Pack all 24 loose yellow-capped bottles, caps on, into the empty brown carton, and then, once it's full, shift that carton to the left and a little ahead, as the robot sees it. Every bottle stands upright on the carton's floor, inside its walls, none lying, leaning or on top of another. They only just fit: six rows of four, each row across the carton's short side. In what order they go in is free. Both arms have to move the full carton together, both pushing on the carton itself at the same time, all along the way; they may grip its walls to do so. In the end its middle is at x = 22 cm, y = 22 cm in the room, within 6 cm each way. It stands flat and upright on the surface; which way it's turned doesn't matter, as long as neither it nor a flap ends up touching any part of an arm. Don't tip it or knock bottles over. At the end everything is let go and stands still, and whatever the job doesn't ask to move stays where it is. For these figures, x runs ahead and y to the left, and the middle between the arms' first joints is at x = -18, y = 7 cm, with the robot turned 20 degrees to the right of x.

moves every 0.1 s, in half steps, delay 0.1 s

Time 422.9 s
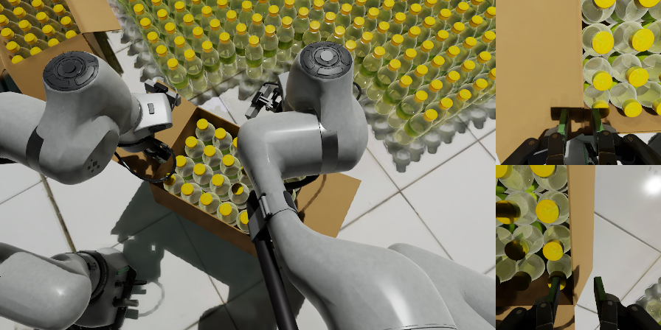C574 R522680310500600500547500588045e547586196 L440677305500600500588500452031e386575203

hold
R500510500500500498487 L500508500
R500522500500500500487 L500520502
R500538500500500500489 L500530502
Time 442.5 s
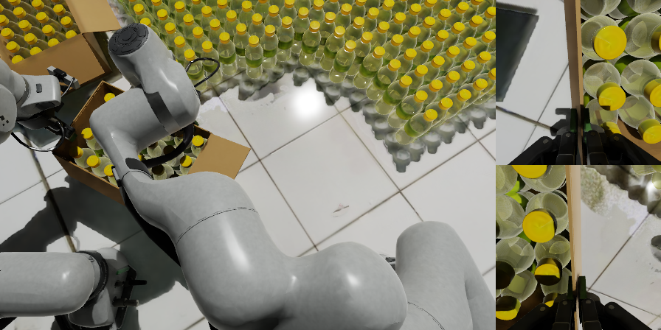C574 R458692330509600501547495588008e516604231 L377692324502600498588497453009e387570221

R399456481499500520492 L386466530506500502491e501496520
R399456481499500520492 L386466530506500502491
R405456481497500520492 L392466528506500502491e499496518
R399456481497500520492 L394466528506500502491
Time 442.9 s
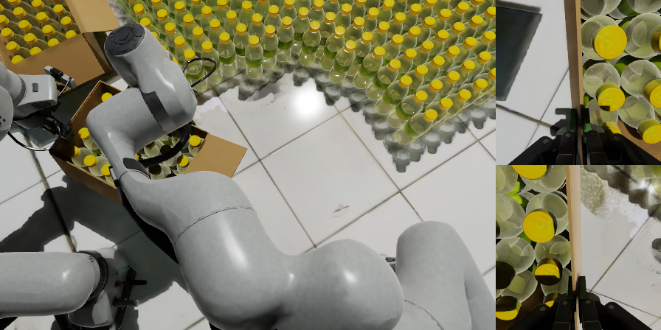C574 R456692330508600501547495588008e515604231 L375692324502600498588497453009e387570221

R397456480497500520492 L386466530506500502491e499496520
R397456480497500520492 L390466528506500502491
R407458481497500518492 L400466527506500504490
R500500500500500500492 L500500500500500500491
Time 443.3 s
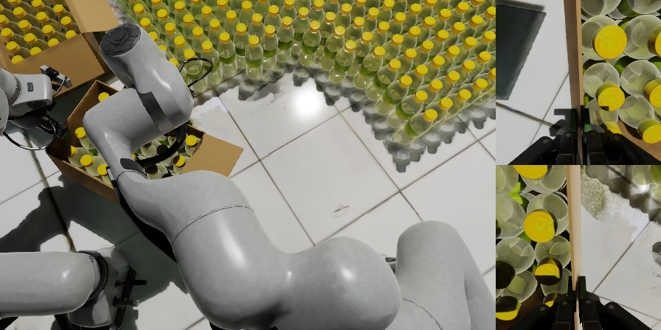C574 R454692330508600502547495588008e515605232 L373692325502600498588497453009e387570222

hold
L512500499
L512500499
L512500499
R502500500500500500528 L512500499500500500527
R502498500500500500528 L512498499500500500527
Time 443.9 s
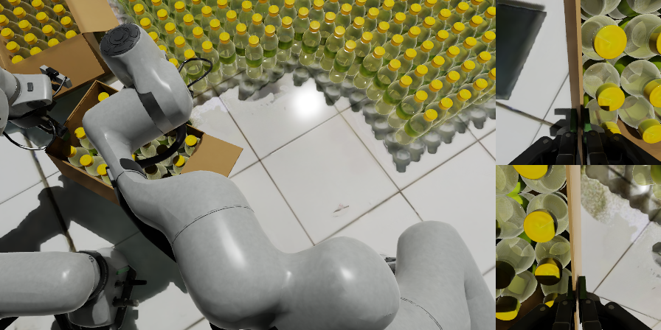C574 R454692330508600502547495588008e515605232 L373692325502600498588497453009e387570222

R502498500500500500528 L512498499500500498527
R494492496500498502519 L508500496500498498518
R488484493498498502510 L506500492500498498509
R486480491 L506500492
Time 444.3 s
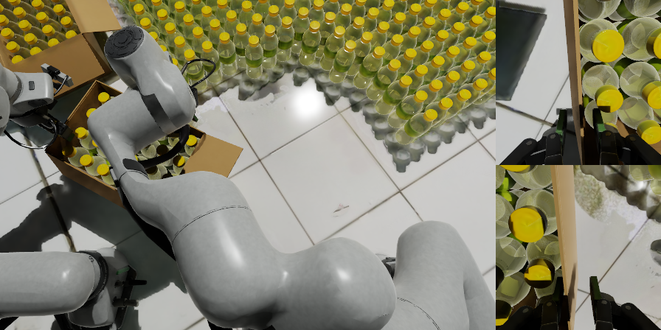C574 R456694332509600502548494588036e514606232 L373691326501600498588498452035e387570222

R486464491 L506484492
R487450489 L506466492
R485420489 L507430490
R485392483 L507400486
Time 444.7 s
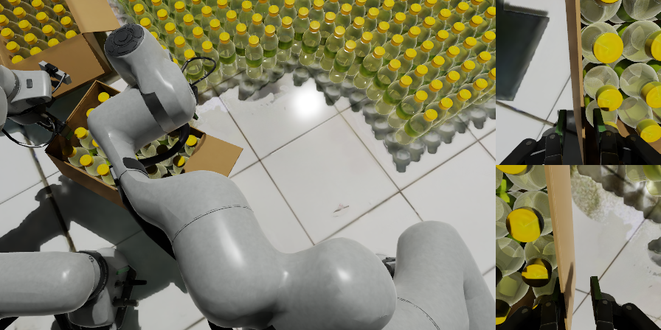C574 R456692333509600503548493587037e515605232 L373689327501600499588499452035e387570220

R491366477494496504500 L503376482
R497350474494498506500 L497362480498498500500
R516348469491498510500 L487368475500496500500
R534352464489498511500 L478378471
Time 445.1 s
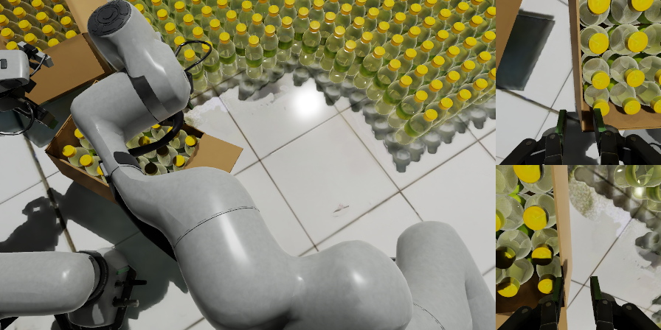C574 R455678334508600505547492588037e517602231 L373671327501600500588499452035e388572212

R546370458489498511500 L472402470498498502500
R556390455487498511500 L470422470
R555416453487496509500 L477448475
R551434455488494507500 L483466479
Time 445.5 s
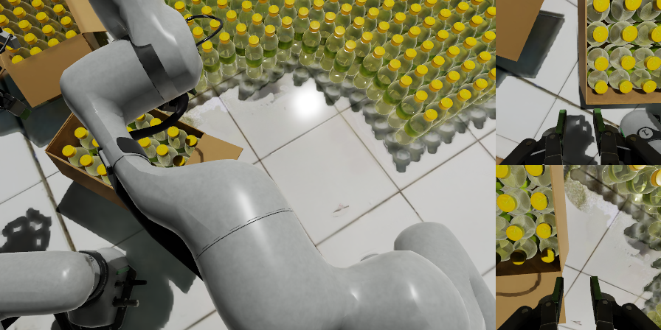C574 R462658332503600506549494587037e525593229 L368653325499600502589502455035e389574205

R538452460488494505500 L489484481494502498500
R530464464488492503500 L495496484494504498500
R520476469488492501500 L497502484494504496500
R513484473490492501500 L499504484494504496500
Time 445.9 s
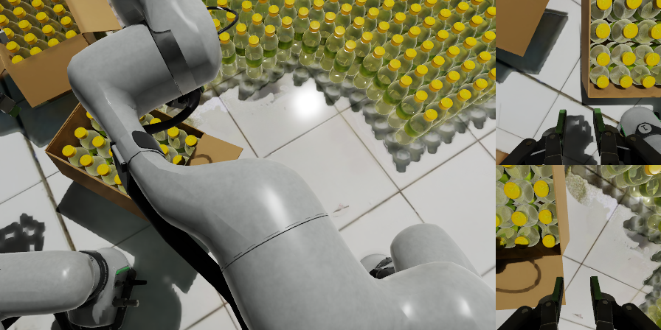C574 R466653331501600504549496587037e530588227 L367651324499600502589502455035e389575204

R509486474490494501500 L499504484494504496500
R507486476492494502500 L499504486494504496500
R505486476492494502500e514490501 L499504486494504496500
R505484478492494502500e514490503 L499504486494504496500
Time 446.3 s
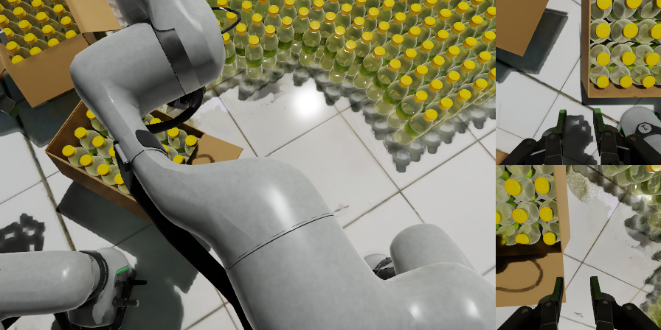C574 R467653330501600504549496587037e530588226 L367651324499600502589502455035e389575204

R503486478492494502500 L499504486494504496500
R503486480492494502500 L499504486494504496500
R503488478492494502500 L499504488
R503488478492494502500 L500502492
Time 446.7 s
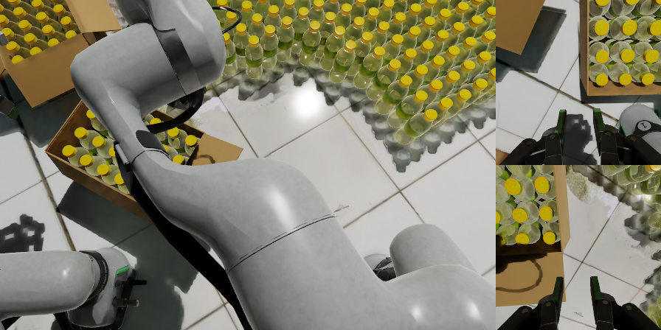C574 R467653330501600504549496587037e530588226 L367651323499600501589501454035e389575204

R501488478492494502500 L502502496
R501488480492494502500 L504500498
R501486480492494502500 L504500500
R501486480492494502500 L504500500
R501486480492494502500 L504500500
R501486480492494502500 L504500500
R501486480492494502500 L504500500
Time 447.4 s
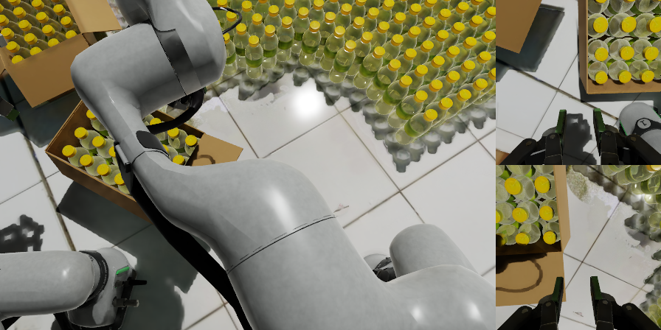C574 R468653329501600503548497587037e531587226 L366651322500600500589500454035e389575204

R499486482492494502500 L504500500
R499488488494496502500 L504502500
R496490494 L504502500
R498492496 L504502500
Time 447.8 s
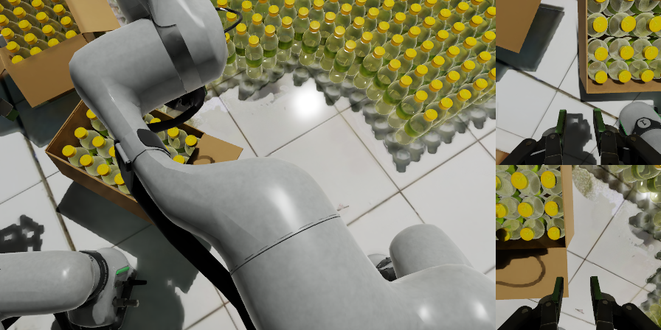C574 R468652328500600501547499588037e531587226 L366651322500600500589500454035e389575204

R498494498 L504502500
R498494498 L504502502
R498496498 L504502502
R498496498 L504502502
R498496498 L504502502
R498496498 L504502502
R498496498 L504502502
R496496498 L504502502
R498496500 L504500502
L504500502
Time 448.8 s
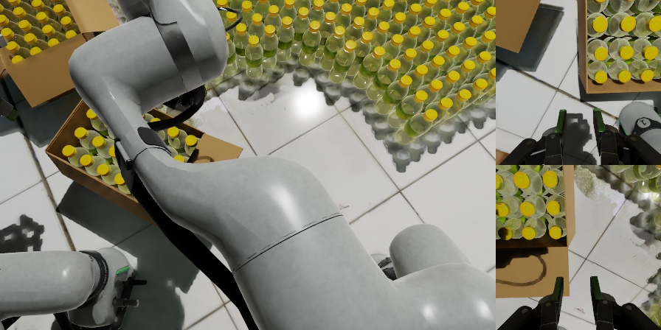C574 R468652327500600500547500589037e532587226 L367651322500600500589500454035e389575204

hold
hold
hold
hold
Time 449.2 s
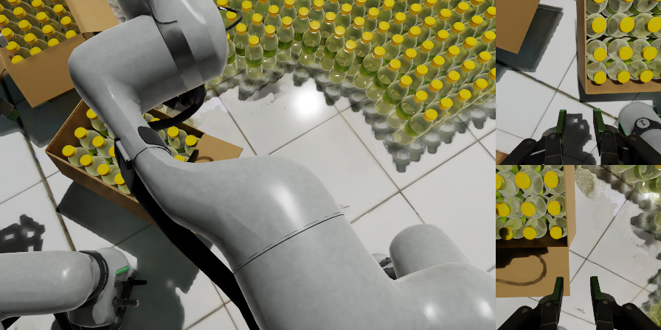C574 R468651327500600500546500589037e532587226 L367651322500600500589500453035e389575205

done
